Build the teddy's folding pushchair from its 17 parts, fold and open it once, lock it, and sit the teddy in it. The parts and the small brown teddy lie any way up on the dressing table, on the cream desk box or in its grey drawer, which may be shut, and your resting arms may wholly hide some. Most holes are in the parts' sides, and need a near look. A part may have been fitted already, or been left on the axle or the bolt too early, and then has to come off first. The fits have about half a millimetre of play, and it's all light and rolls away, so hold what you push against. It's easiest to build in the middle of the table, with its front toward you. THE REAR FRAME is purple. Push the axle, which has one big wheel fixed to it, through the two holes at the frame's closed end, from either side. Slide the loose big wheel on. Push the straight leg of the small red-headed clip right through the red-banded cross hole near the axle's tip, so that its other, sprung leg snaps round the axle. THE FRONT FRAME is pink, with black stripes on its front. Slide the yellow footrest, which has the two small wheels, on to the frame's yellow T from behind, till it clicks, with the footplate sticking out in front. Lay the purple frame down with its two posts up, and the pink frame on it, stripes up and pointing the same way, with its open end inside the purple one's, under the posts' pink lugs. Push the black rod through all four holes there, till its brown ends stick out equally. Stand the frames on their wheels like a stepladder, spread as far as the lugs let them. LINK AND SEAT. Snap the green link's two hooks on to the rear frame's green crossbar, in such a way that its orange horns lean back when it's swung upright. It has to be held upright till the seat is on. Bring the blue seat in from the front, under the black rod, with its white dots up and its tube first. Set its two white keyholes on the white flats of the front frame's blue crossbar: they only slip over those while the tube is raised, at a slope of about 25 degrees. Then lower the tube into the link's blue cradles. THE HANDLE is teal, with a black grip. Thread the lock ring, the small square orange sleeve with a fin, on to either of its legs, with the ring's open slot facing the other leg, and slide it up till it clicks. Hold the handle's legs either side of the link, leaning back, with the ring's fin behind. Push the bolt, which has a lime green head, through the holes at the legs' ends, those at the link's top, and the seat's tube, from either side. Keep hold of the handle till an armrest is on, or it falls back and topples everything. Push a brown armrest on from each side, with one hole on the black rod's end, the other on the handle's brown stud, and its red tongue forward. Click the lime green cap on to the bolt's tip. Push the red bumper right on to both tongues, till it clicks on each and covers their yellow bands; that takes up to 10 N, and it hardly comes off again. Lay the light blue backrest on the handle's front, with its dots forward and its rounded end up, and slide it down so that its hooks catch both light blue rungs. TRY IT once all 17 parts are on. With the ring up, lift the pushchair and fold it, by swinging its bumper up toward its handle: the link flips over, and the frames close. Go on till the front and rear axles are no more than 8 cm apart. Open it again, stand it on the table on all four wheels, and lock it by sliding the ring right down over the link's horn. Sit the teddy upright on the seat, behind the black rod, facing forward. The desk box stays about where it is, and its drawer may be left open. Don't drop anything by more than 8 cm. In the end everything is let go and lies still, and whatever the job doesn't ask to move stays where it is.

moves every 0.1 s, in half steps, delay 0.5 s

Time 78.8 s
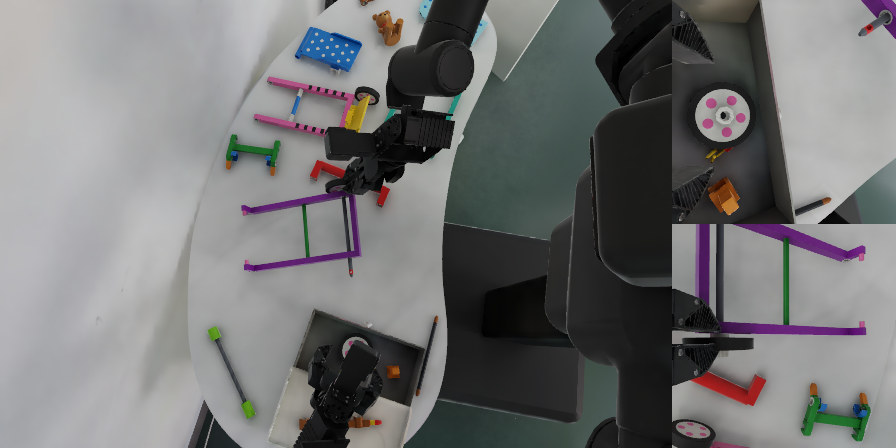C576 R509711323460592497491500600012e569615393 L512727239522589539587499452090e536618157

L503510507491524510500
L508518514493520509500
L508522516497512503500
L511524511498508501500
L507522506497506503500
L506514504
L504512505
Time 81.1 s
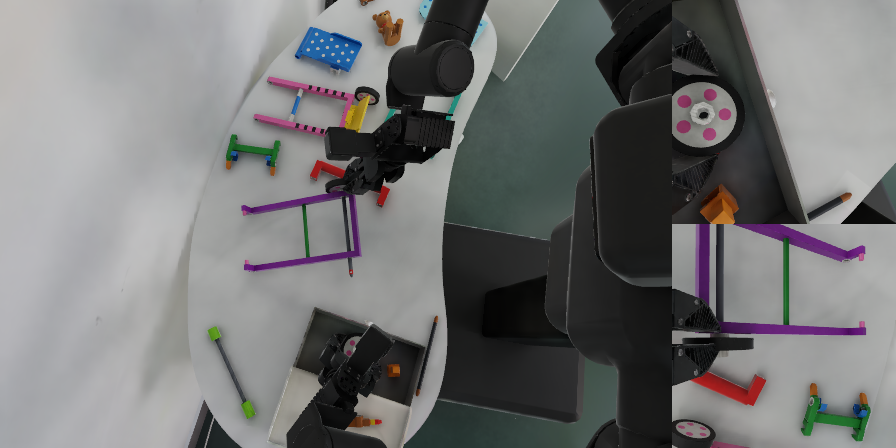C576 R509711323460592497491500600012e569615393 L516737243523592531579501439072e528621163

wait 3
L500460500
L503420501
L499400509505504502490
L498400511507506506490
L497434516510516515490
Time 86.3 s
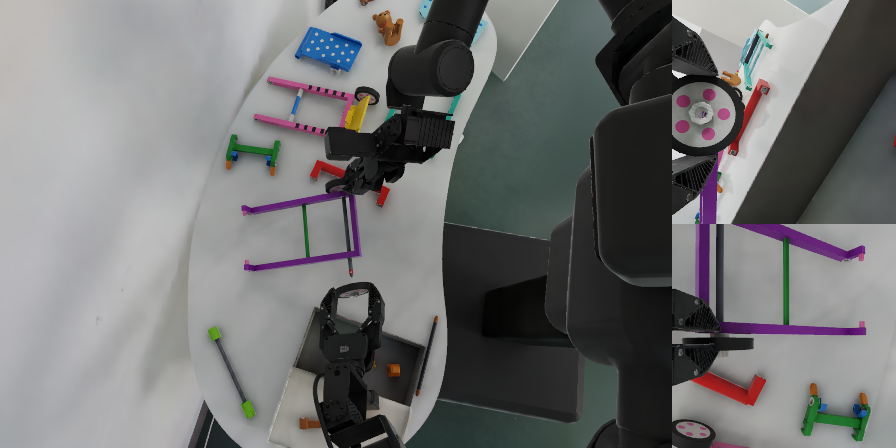C576 R509711323460592497491500600012e569615393 L512714274508547588406533491072e530623162

L500500500
hold
hold
L504502500
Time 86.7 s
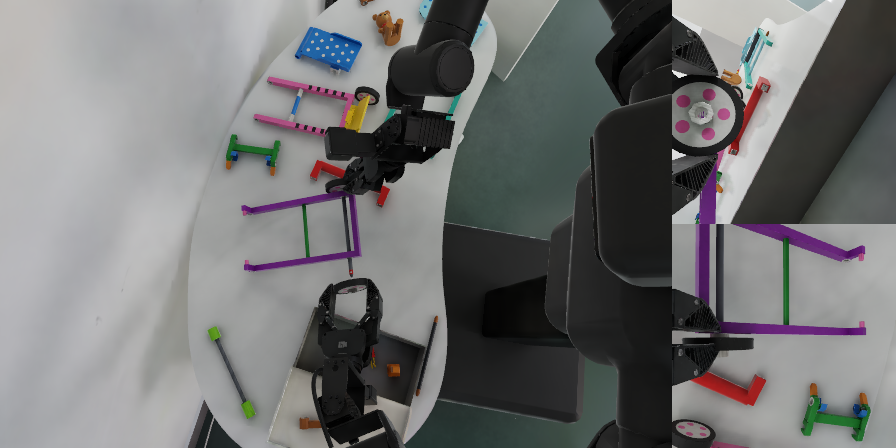C576 R509711323460592497491500600012e569615393 L511715275508546588406533491072e528623164

hold
R494488500 L498488501502504499490
R489476500 L494476500506508500490
R483468500 L483466500507508502490
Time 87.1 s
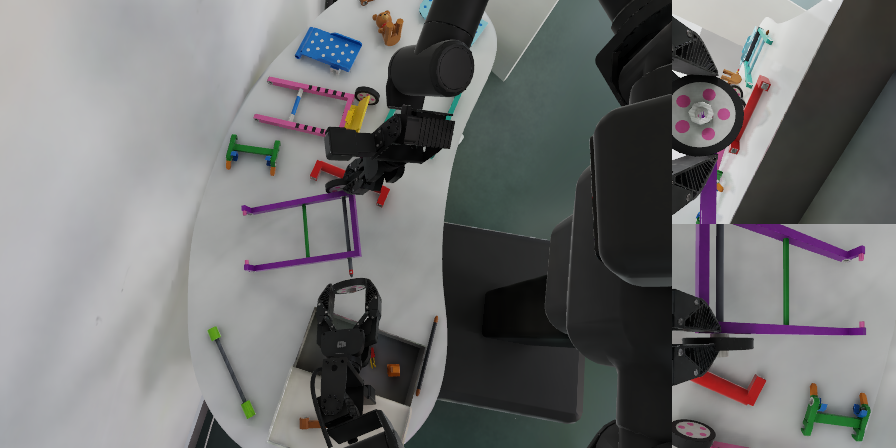C576 R509711323460592497491500600012e569614393 L511715275508546588406532491072e528623164

R483468500 L480466499507508502490
R485476501 L485478499505504502490
R488482502 L489492500
R493486503 L496498500
R493486503 L497498499
R493488503
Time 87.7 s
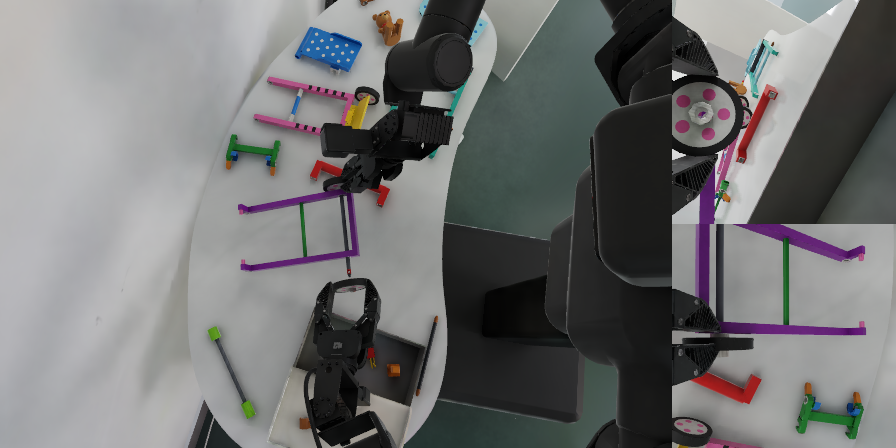C576 R508706323461592496491500600012e569613393 L511711275513543589406533498072e528623164

R494494502
R497498503
hold
hold
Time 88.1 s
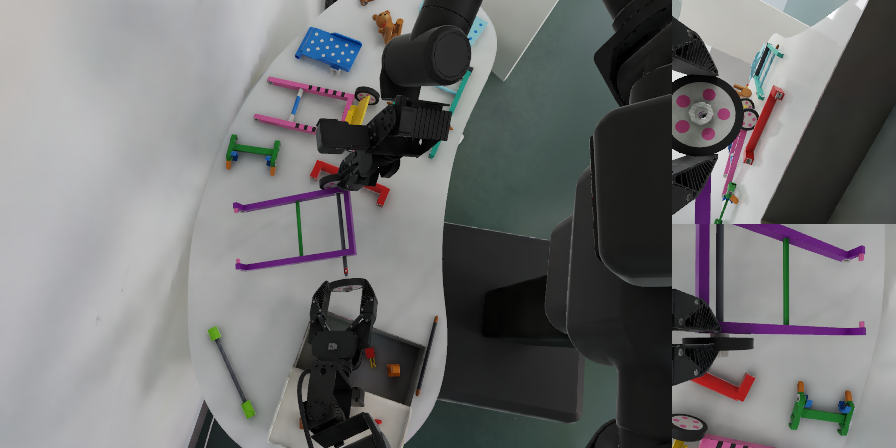C576 R506703323461592496491500600012e568611393 L509709275514542590405533500072e528622164

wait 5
L499498503502500493490
L500498504503502486490
L500500504504502483490
L501504502504500483490
L500506500503500490490
L500506500
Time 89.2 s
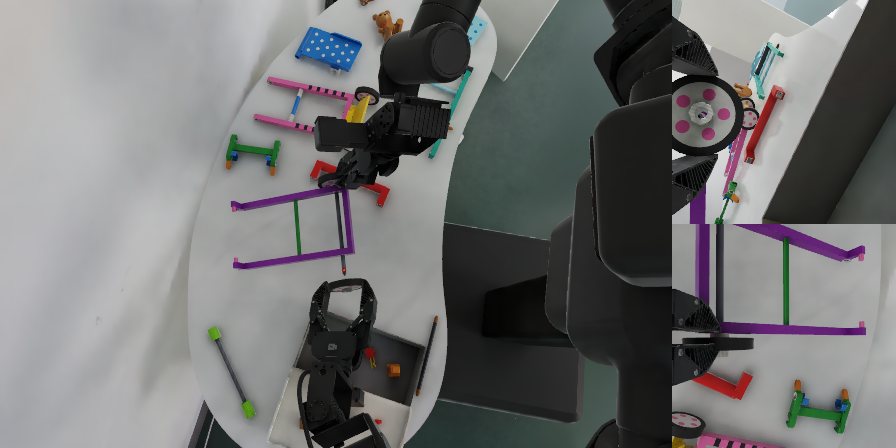C576 R506702323460592496491500600012e569610393 L509708275514541590406533500072e528622164

L501502508
L499502515
L499502520
L500504517
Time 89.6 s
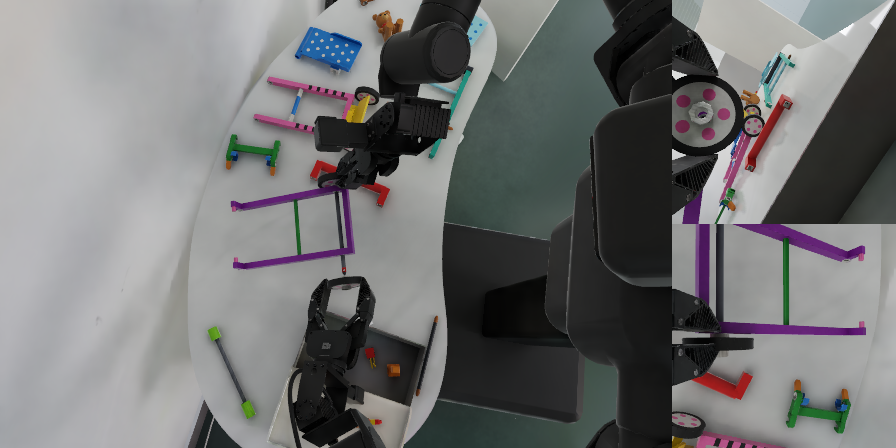C576 R506702323460592496491500600012e569610393 L509708276519537591410543502072e526623166

L501504519
L500504522
L501504519
L499504515
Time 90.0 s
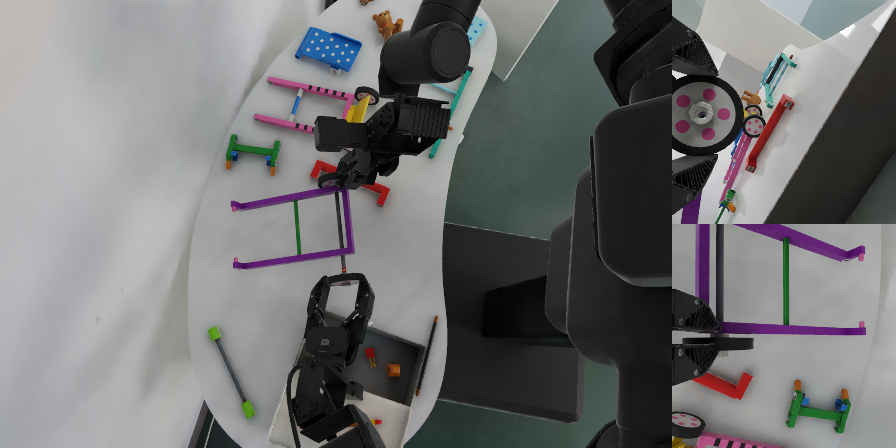C576 R506702323460592496491500600012e569610393 L509708278519536591410543502072e525624167

L501502515
R500500496 L502502516
R500500494 L503500518
R500498489 L503498518
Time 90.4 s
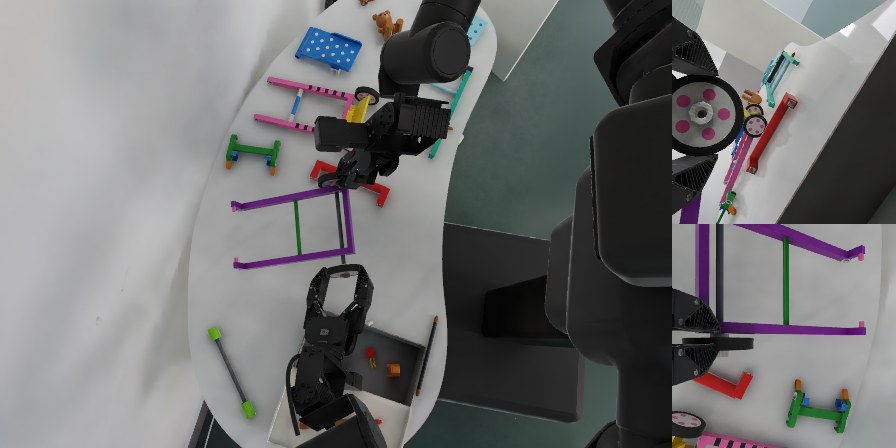C576 R506702324460592497491500600012e569610393 L508708282519536591410543502072e523624170

R501498487 L503496514
R503498484 L502494512
R503498484 L502494510
R503498484 L504492509
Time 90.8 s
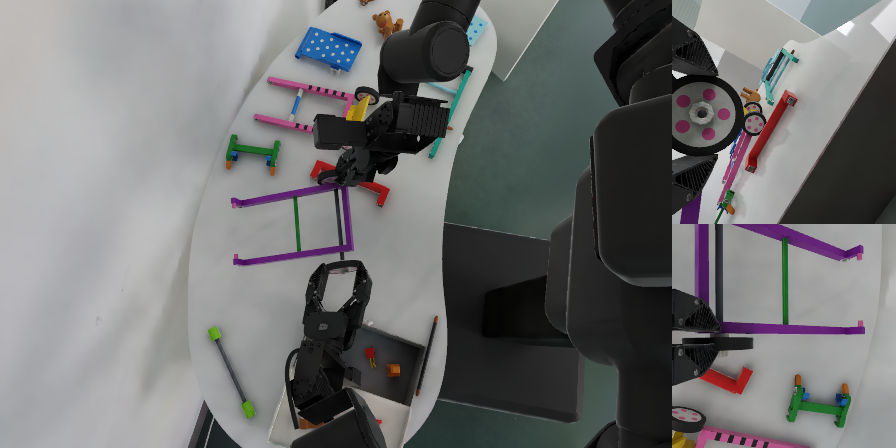C576 R505702325460592498492499600012e569610394 L508709284519537591410543501072e522625171

R503498484 L504492509
R504498483 L504492509
R504498483 L504494509
R503498484 L504494509
R503498484 L504492509
R504498483 L504492509
R504498483 L504492509
R504498483 L504492509
R503498484 L504492509
R503498484 L501498504
R504498483 L502502499504502499490
R504498483
R503498486
R501500491 L501502508
R502500493 L501502515
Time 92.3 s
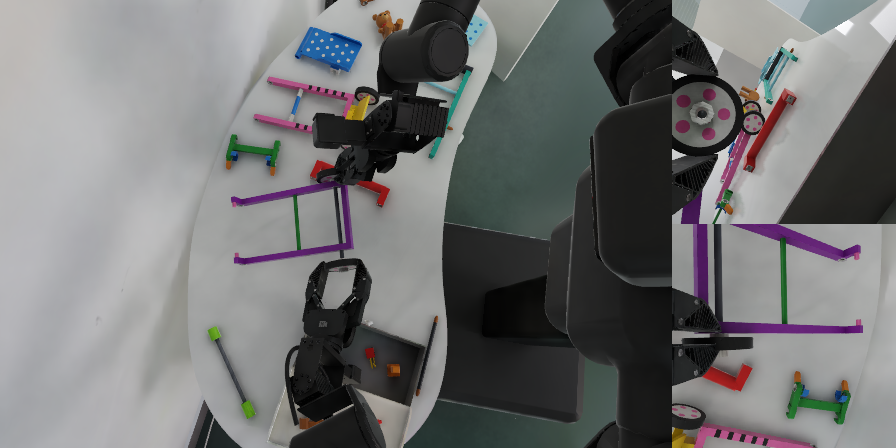C576 R505702326460592499493498600012e569610394 L508709285519537591410543501072e522625172

R502498493 L501500519
R503500490 L501498521
R504500488 L500494523
R503500486 L499492526
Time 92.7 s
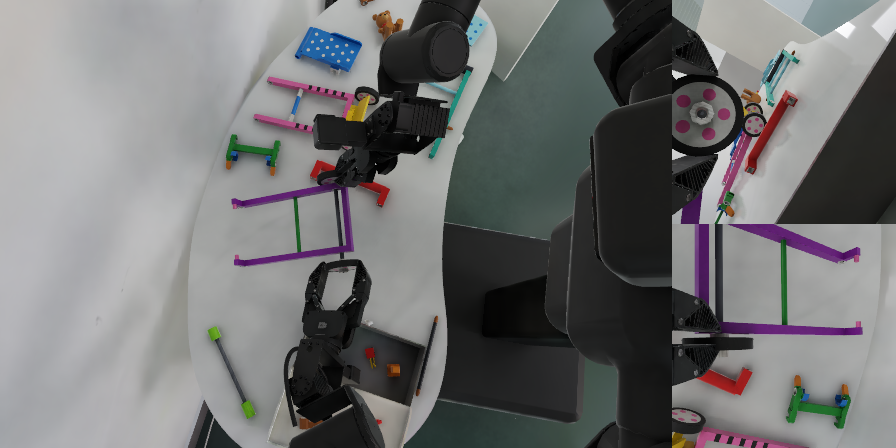C576 R505702325460592498492499600012e569610393 L508709285520536591410543502072e521626172

R505500485495498498490 L500490522
R506498483495496498490 L500488517
R507498480495496498490 L500486517
R507500480495496498490 L499486515
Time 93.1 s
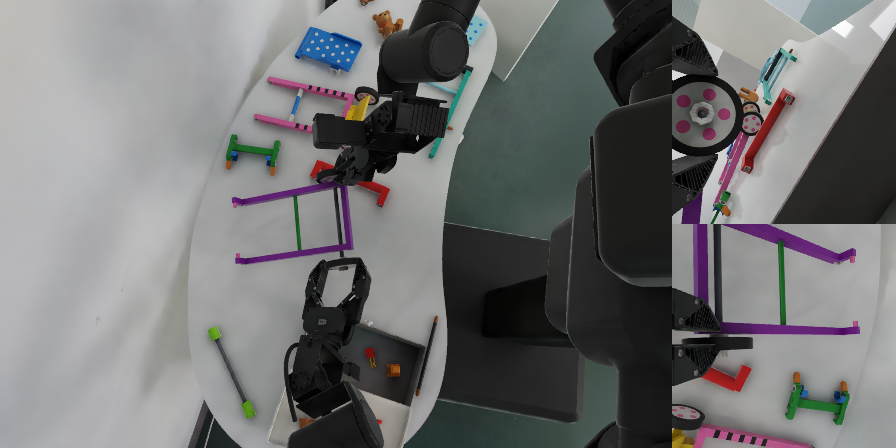C576 R505702326460592499492498600013e569610393 L508711286520537591410544502072e521626173

R507500480493496498490 L499486515
R507500480493496498490 L499486515
R507500480495496498490 L499486515
R507500480 L499488515
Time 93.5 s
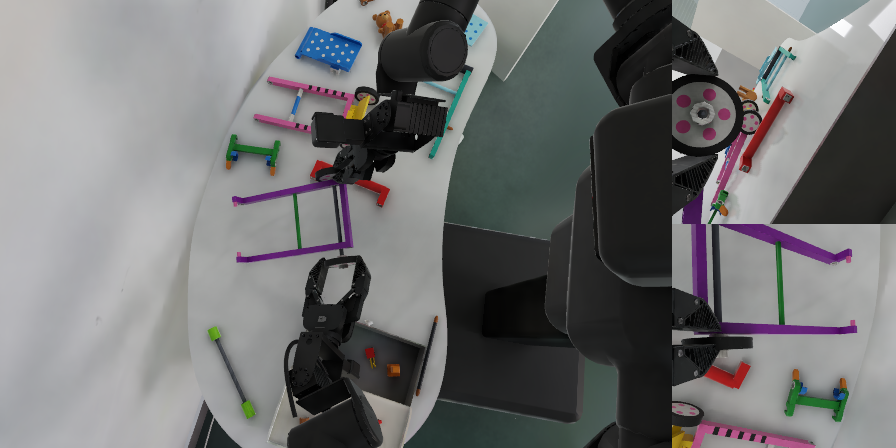C576 R504702326460592500493497600013e569610394 L508711287520538590410544501072e520626174

R507500480 L499488515
R507500480 L499486515
R507500480 L501486515
R507500480 L501486515
